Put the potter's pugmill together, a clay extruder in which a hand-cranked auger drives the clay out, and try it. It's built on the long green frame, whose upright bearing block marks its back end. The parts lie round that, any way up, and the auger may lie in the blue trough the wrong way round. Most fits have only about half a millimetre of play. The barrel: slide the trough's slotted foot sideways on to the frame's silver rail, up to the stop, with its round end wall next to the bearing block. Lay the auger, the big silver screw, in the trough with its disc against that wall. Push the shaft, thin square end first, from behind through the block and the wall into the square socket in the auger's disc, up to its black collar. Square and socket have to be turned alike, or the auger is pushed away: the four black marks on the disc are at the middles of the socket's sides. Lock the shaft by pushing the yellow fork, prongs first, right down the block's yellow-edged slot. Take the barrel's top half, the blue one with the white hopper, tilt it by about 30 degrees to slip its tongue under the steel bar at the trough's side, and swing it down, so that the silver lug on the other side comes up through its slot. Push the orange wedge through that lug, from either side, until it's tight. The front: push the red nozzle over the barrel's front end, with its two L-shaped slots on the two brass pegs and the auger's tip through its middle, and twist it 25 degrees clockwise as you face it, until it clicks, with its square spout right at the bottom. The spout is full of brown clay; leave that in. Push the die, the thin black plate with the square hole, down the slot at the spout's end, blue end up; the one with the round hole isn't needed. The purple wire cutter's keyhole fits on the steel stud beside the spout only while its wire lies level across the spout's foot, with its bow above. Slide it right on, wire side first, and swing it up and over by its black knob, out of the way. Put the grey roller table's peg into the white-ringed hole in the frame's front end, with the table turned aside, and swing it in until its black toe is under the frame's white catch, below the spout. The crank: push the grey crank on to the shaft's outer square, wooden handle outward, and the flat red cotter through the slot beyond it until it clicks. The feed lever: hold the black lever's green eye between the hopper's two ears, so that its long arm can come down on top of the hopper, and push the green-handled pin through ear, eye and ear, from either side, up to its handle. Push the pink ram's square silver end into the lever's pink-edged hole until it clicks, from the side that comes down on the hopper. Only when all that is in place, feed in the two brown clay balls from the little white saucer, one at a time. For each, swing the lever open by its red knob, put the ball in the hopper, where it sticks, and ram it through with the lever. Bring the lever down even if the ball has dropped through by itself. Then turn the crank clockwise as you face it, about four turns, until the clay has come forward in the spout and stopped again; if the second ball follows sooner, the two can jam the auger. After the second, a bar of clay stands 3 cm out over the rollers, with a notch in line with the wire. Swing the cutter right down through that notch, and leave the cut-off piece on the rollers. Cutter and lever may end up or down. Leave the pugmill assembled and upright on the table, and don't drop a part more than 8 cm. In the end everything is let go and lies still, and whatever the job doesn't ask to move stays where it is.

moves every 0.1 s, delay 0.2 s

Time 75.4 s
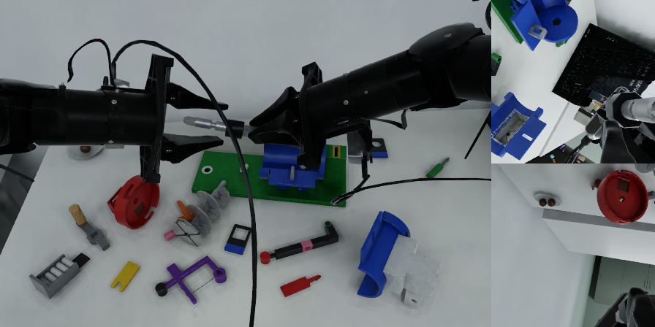C546 R497587350416551520488519402010 L488581348582544537522416550036

L499503494
L499503495
L499503495
L499503495
L499502496
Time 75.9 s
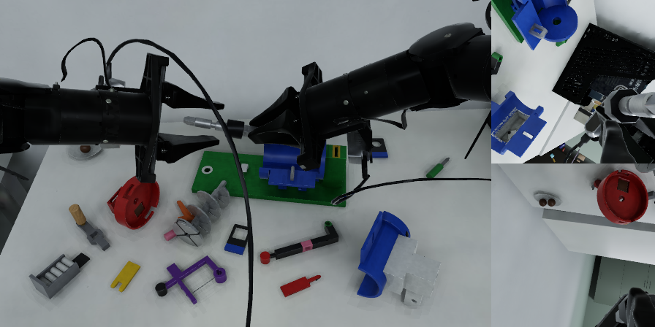C546 R497587350416551520488519402010 L487581347582544537522416550036

L499501497
hold
hold
hold
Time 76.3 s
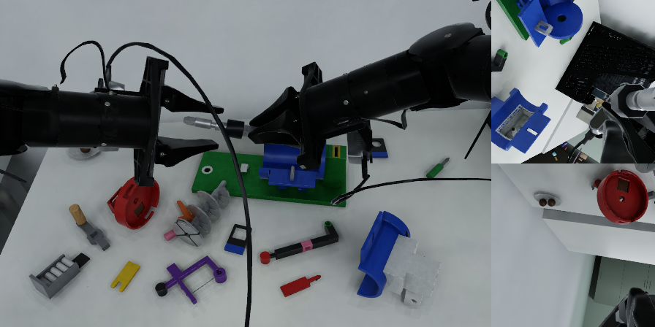C546 R497587350416551520488519402010 L487581346582545536523417551036

hold
R508495512497505501490
R516489524494510501490
R526483531494514502490
R535481533495514502490
R546478530500513501490
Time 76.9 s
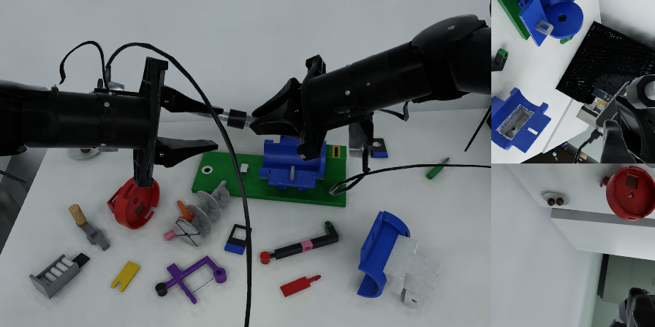C546 R499584354417551523482516403010 L487581346582545536523417551036

R554472527504512500490
R563468516510509498490
R568465507513507496490
R568478487515502492490
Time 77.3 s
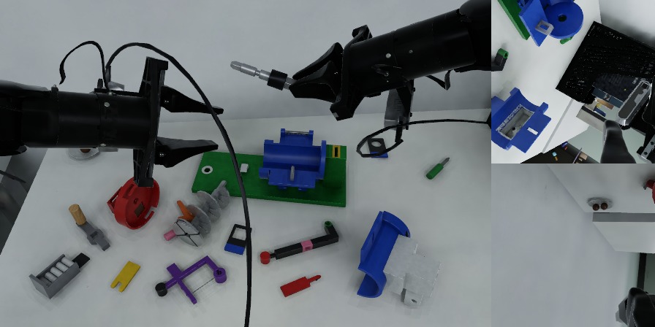C546 R514578364421550536466514407010 L487581346582545536523417551036

R566493471514498488490
R554518457509493486490
R544534451505489486490
R537550456501489488490
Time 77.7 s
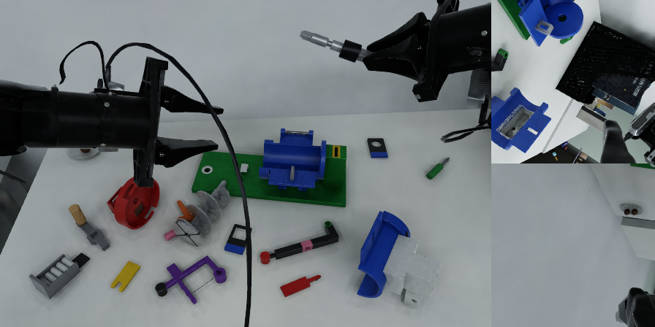C546 R536570362426549547464531412010 L487581346582545536523417551036

R534558463500490491490
R534562483501493493490
R533563500503495495490
R529562519505497496490
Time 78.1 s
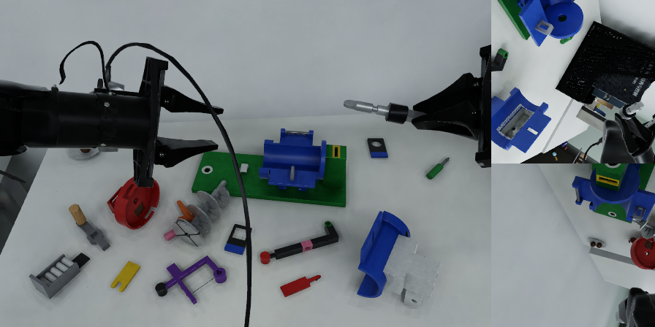C546 R549585349429557541477536410010 L487581346582545536523417551036

R526560530507499495490
R521557535507500494490
R517552538508500493490
R511539532507500494490
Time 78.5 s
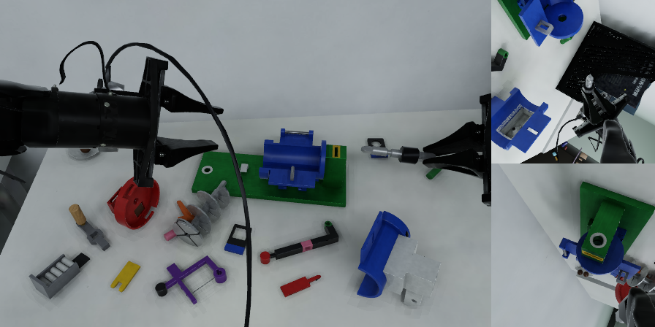C546 R557606354430559540482540410010 L487581346582545536523417551036

R507529524505499495490
R498515514503499497490
R491506507
R488502504
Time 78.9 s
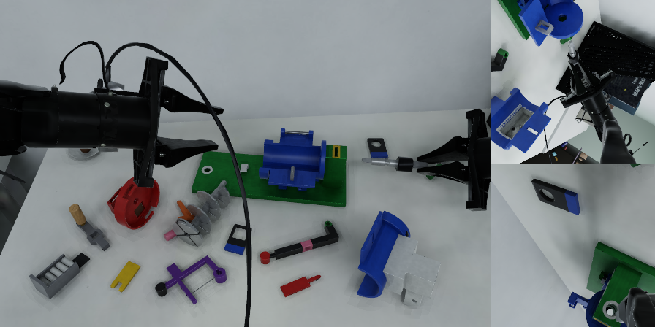C546 R561619363433560544485546413010 L487581346582545536523417551036

R489501503
R493501502
R497501501
hold
